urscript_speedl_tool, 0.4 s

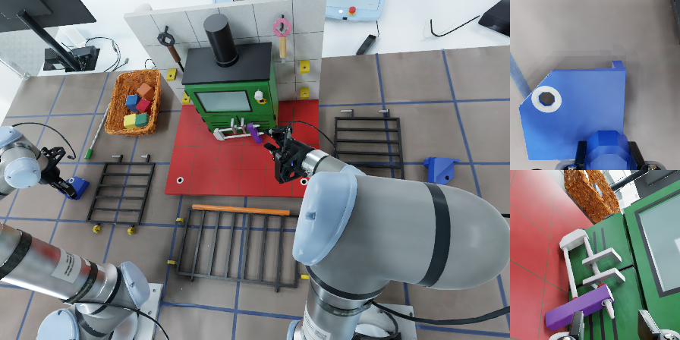R -79 725 407, -68 33 65, 8 -85 52, 46. L -846 854 312, -10 97 -24, 91 -1 -41, 35. Camera 895, -15 91 38, 99 16 0

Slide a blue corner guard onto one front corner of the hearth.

speedl(in_tool([0.000, 0.000, 0.000, 0.00, 0.00, 0.00]), a=5) # right
rq_move(121) # right
speedl(in_tool([-0.007, -0.001, -0.035, 0.00, 0.00, 0.00]), a=5) # left
rq_move(255) # left
